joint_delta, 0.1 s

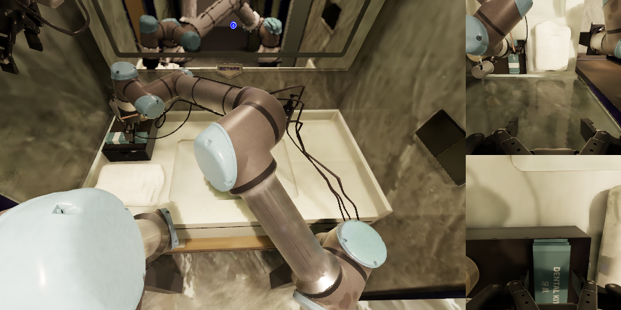R joints 134 -39 54 -115 -80 -44, 486 386 104, 0 26 -97, -100 1 0, 64. L joints -69 -69 -83 -110 110 -67, 319 418 523, 0 37 -93, -100 0 0, 88. Camera -113 4 751, 60 -5 -80, -5 -100 2

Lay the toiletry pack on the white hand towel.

R502505498497500501500
